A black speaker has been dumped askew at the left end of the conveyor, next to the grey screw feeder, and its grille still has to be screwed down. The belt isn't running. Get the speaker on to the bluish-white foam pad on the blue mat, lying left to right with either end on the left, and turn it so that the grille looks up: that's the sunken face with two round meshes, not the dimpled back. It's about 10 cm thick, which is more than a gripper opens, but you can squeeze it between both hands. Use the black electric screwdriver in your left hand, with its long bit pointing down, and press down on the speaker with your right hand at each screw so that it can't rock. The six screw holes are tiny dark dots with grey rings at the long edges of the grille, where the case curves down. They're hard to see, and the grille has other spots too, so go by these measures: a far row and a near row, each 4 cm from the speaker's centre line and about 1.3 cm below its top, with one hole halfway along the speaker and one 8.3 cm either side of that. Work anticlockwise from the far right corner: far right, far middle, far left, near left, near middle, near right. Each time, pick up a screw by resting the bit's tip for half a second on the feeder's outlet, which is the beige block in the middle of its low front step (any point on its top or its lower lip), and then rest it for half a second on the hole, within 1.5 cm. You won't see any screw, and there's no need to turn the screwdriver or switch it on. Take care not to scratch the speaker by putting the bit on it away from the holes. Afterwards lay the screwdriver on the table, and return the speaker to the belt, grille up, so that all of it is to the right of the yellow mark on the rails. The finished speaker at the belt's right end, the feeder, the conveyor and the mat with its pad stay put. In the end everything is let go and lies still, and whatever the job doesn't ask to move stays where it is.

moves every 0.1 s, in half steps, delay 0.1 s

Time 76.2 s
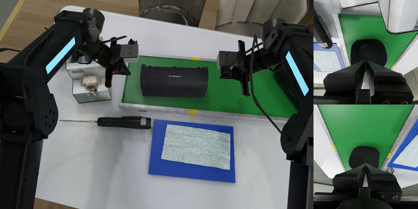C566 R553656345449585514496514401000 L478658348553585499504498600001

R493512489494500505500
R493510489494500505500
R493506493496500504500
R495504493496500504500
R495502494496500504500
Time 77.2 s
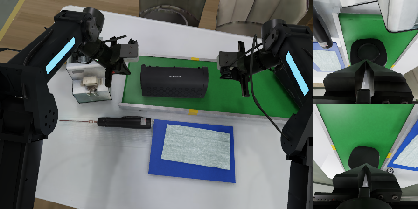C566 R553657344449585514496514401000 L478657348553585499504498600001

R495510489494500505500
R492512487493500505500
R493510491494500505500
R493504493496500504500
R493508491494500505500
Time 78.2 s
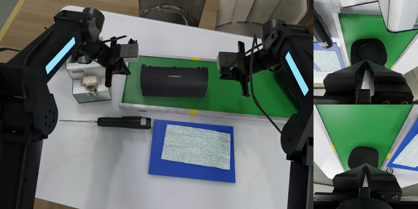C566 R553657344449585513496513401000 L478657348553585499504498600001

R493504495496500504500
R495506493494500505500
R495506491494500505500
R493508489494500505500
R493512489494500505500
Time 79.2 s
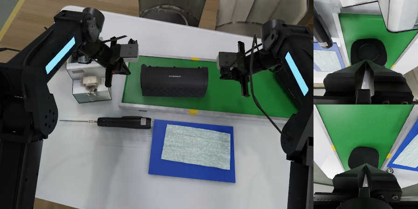C566 R553657344449585514496513401000 L478657348553585499504498600001

R482548500495500507500 L512546503
R476564499495500507500 L516560502
R475564497493500507500 L518564498496498502500
R478552499495500507500 L516554500
R479546496494502505500 L514546502
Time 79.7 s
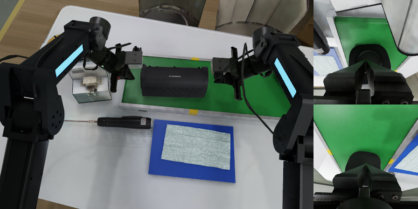C566 R550667345448585513497513401000 L481666348553585499505498600001

R472528497494502505500 L521530504
R461518496494502505500 L529516505
R450510490495498509500 L540502497502502496500
R448502486496494515500 L543498493501504492500
R439480491499492522500 L555484490500508482500
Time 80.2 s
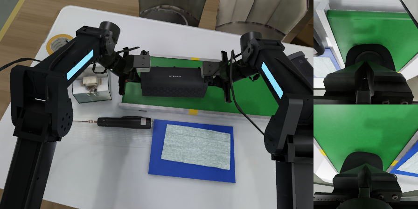C566 R544671346448585512497513401000 L486670348553585499505498600001

R416466491499488530500 L577468487501512474500
R419454493500488532500 L577456489503512473500
R417442495502488534500 L577444489503512472500
R425436478516488532500 L584430478517514470500
R433428461530490533500 L589420466533516470500
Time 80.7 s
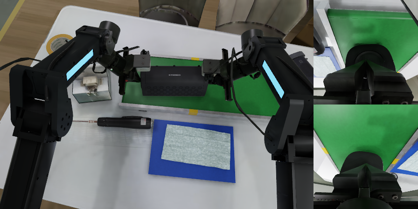C566 R545669345448585513497513401000 L486669347553585499505498600001

R447430460542490531500 L600426460543518469500
R457444463546490531500 L606440460547520469500
R459460454542488531500 L607454452541522469500
R458464448542486531500 L603456448539522469500
R456458451544484531500 L599452452541522469500
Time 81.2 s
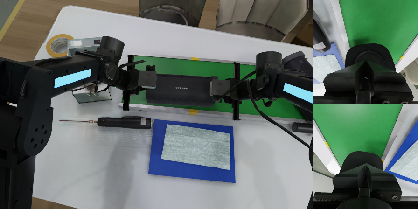C566 R550666332451581534494536407000 L492664337555582518509473596001

R456454453544482531500 L597450453543522469500
R458456450544482529500 L595450453543522471500
R458456448544480529500 L595450451541522471500
R460458446543478527500 L593448449541524471500
R460458446543476525500 L591448449543524471500
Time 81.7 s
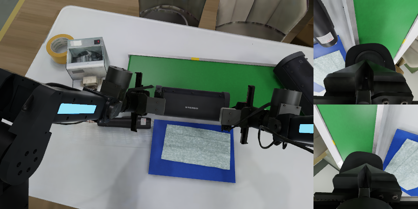C566 R556666320455572553492556417000 L498664326558574533512452587001

R459458444545476523500 L591448447543524471500
R461458442545476523500 L589446448543522471500
R461468442545474523500 L589452450543522471500
R461478444543472521500 L587460450541522471500
R454502449536470518500 L580484457535524474500
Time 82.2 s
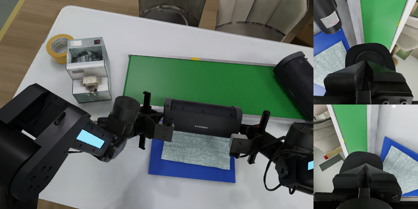C566 R564666306460556573490576436000 L506665315563560549513430570001

R449516459532470518500 L574498463531522474500
R445514474528470517500 L560498477528520477500
R446504482524470515500 L549492484524518479500
R446496486516472516500 L537488488514514484500
R452498483506478517500 L531494486507512489500
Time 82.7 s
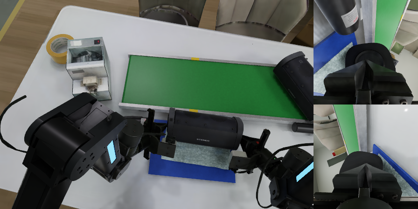C566 R566675302462546580492585448000 L509674311565552555512421560001

R452498467502480516500 L525494473503510492500
R452502449498482516500 L517498456501510494500
R453504439498482516500 L516500444499510494500
R451504437498482516500 L516498446499510492500
R453500443500482514500 L517492452503508490500
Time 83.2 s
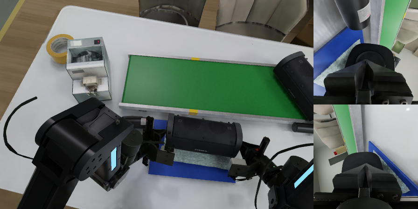C566 R565676297462545581491585449000 L508676305565552555513421559001

R453498445502482514500 L517490454503508490500
R463496460501484512500 L509488473503502492500
R477494478501488510500 L503488494503500494500
R494496485499492508500 L488490503502498496500
R506496485497496506500 L475494507502496498500
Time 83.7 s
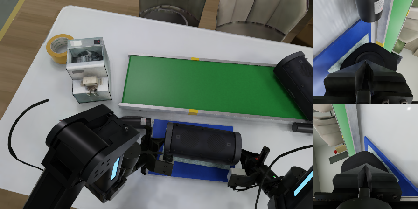C566 R564677291460543581492586450000 L507677299565552555513421559001

R513500486497498506500 L467496512502494500500
R517504488 L471496513504492500500
R513488488 L477480509504494500500
R511472487496498504500 L477464507
R503480488496498504500 L485468508
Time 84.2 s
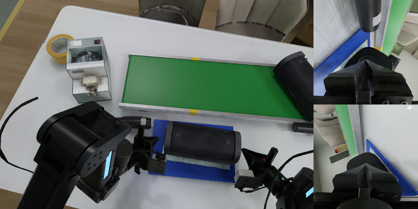C566 R569674290460542581492587451000 L501675300563552557511420560001

R494498487494498505500 L493486505
R491506489495498507500 L496500500
R491504491496498504500 L496498502
R491504491496498504500 L496496502
R491504491496498504500 L496498502
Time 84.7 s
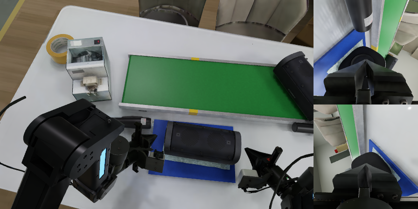C566 R570672290460543581492586450000 L500673301564551558511420559001

R491504491497500506500 L496496502
R491504491497500506500 L496496502
R493504491495500507500 L496498502
R491504491495498507500 L496496504
R491504491494498505500 L496496504
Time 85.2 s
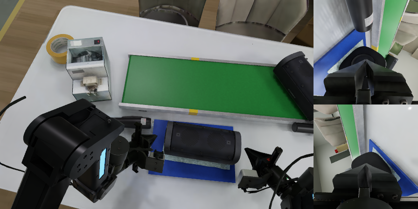C566 R570672290460543581492586450000 L500673301564552557511420559001

R491504491496498504500 L496496502
R493504491496498504500 L496496502
R493504491496500504500 L496496502
R491504491497500506500 L496496504
R493504493497500506500 L496496504
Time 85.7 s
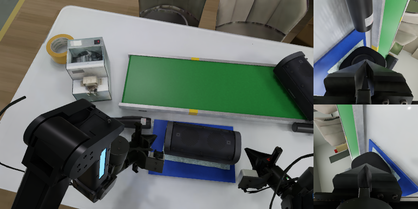C566 R570672290460543581493586450000 L500673301564552557511420559001

R493504491497500506500 L498496504
R491506491495498507500 L498496504
R491506491495498507500 L498496504
R491504491495498507500 L498496504
R491502491496498504500 L496496504
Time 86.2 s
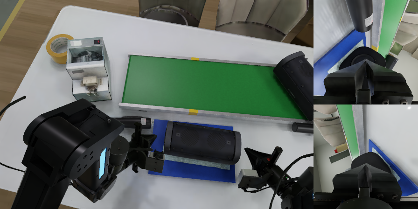C566 R570672290460543581492586450000 L500673301564552557511420559001

R491502491 L496496502
R491504491496500504500 L496498502
R491504491496500504500 L498496504
R493504493496500504500 L498496504
R495506491497500506500 L498498504
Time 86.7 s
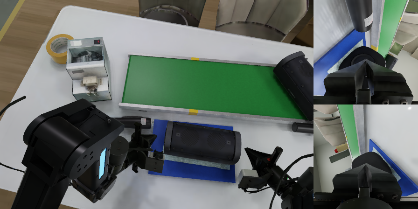C566 R570672290460543581493587450000 L500673301564551558511420559001

R493506491495500507500 L498498504
R491506491495500507500 L496498502
R491504491495500507500 L496498502
R493504491497500506500 L496498502
R493504491496500504500 L498498504
R491504493496498504500 L498498504
R491506491495498507500 L496498502
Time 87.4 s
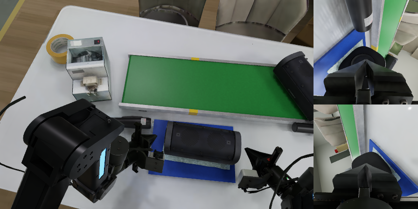C566 R570672290460543581492587451000 L500673301564551558511420559001

R493506491495500507500 L496498502
R491504491496498504500 L496498502
R491502491496498504500 L498498504
R491502491496498504500 L498498504
R491504491497500506500 L498498502
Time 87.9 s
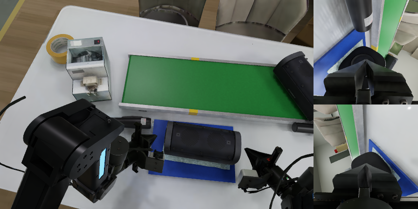C566 R570672290460543581492586450000 L500672301564551558511420559001

R491504491497500506500 L496498502
R493504493497500506500 L496498502
R493504491494498505500 L498498502
R491506491495498507500 L498498502
R491506491497500506500 L498498502
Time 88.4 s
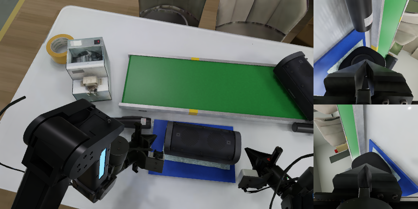C566 R570672290460543581492586450000 L500673301564551558511420559001

R491504491497500506500 L498498504
R491504491497500506500 L498498504
R491504491494498505500
R491504491496498504500
R493504491496498504500
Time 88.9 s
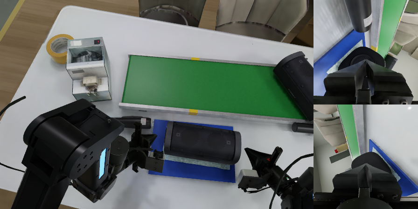C566 R570672290460543581492586450000 L500672301563551558511420559001

R493504491496500504500
R491504491497500506500
R491494491481496514514 L498474504496498502506
R489484489468494522507 L497448508494498505506
R484480484459492527505 L490462519485492512508
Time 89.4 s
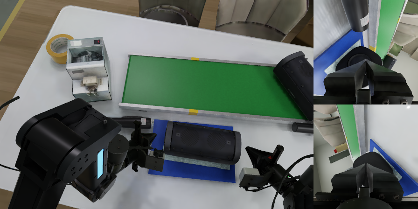C566 R570670291458545579491584447006 L500669302563551559511420559001

R481486476453492529500 L476500523474486519507
R481486478453492529505 L468528520467482526510
R479484478453490531505 L468536518467482526508
R480484480453490531507 L465536514467482526511
R480480480455490531505 L463532512467482526507
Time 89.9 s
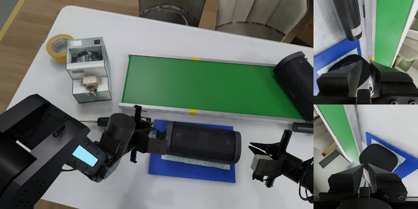C566 R570664291446558561483563424011 L496668308548569554514433573015

R476482481455492529506 L461528510467484528510
R472482481457492529500 L458526507469484528507
R468486484455492527506 L456522505469484528510
R466492484455492527505 L456520505469484528507
R464498484455492527507 L452518503467486530510
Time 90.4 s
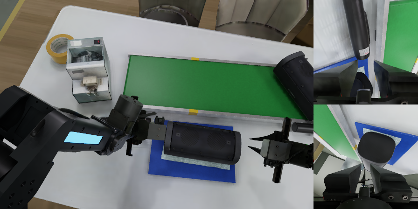C566 R567659291432562539480535409021 L488672312525587542514454588030

R462500486453492528500 L449520498467486530507
R460498486453494528506 L447518496467486530511
R460496486453494526500 L447516498467488530508
R472496485468498520500 L447514498467488528511
R484496486481500512500 L453514495470490523507
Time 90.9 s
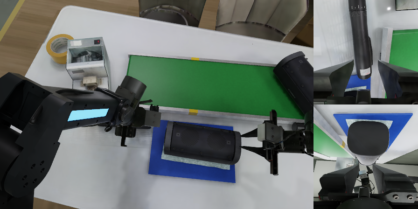C566 R561659292421559516483504401029 L478674316502597523511477597046

R493496489489502507500 L461512492474494519500
R495498491493502507500 L475510489483498512500
R495498491493502507500 L479506490487498510507
R493498491493502507500 L481506494487498510507
R493498491493502505500 L479506496485498510500
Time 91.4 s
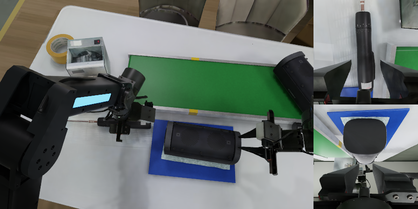C566 R560658291420558513484500401029 L472676316490599510508490599056

R493498493493502505500 L477506493485498510500
R493500493493502505500 L479506490485498510500
R495500493494502505500 L479506492485498510500
R495498493494502505500 L485504492489498507500
R495498493494500505500 L489502491493500505500
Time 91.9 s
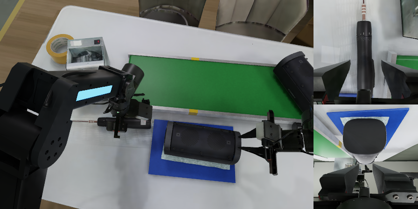C566 R560658291420558513483500401029 L468676317484599503506498600057

R493498491495500507500 L495502491494500503500
R493498491495502507500 L497502492
R493500491493502505500 L497504492
R493500491493502505500 L497504492
R495498493494502505500 L497504494
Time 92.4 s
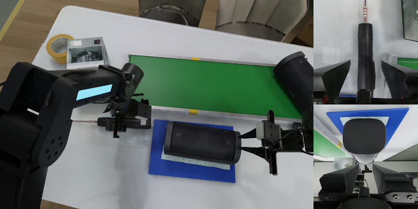C566 R560658291419558513484500401029 L467676316483598502505499600057

R495498493494502505500 L497502494
R495498493494500505500 L497502492
R493498493494500505500 L497502492
R493498493494502505500 L497502492
R493500491494502505500 L495502493
R495500493494502505500 L497504492
R495498493494502505500 L497504492
R495498493494500505500 L497502492
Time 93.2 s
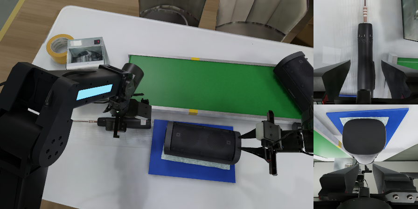C566 R560659291420558513483500401029 L468676316483598502505499600057

R495498494494500505500 L493524491
R495498493494502505500 L489546491494502501500
R493498491493502507500 L487558489492502501500
R493498491495500507500 L487556491494504501500
R493498493494500505500 L491542495
R493498491494502505500 L493534495
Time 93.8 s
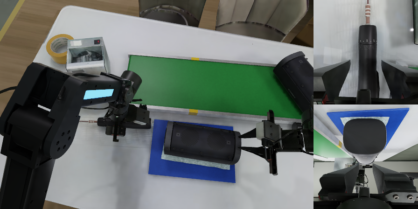C566 R560658291420558513484500401029 L466686316482598500505501600057

R493498491493502507500 L495518494496502500460
R495498493494502505500 L495510493494502501460
R495498493494502505500 L497504494494502501460
R493498493494502505500 L497504488494502501466
R495498493494502505500 L497506488494502501466
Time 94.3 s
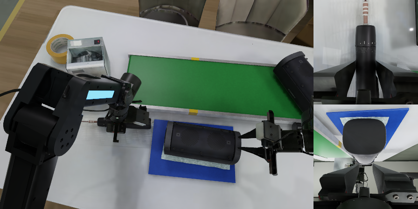C566 R560658291420558513484500401029 L465689316482598501505500600036

R495498493494500505500 L497506490494502501466
R495498493494500505500 L497476490
R495498493494502505500 L497446490
R493498491493502507500 L497422494497498492490
R493498493495500507500 L501412512502494484490
R493498493494500505500 L502416520505488471490
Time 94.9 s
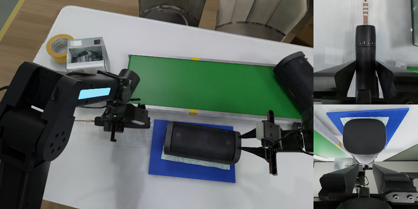C566 R560658291420558513483500401029 L465680315484599500504501600036

R493498491494502505500 L498422518506486465490
R493498491493502505500 L500422520507484459490
R495498493494502505500 L505422526509484457490
R495498493494502505500 L511420529511484454490
R495496494494500505500 L513418529511482454490
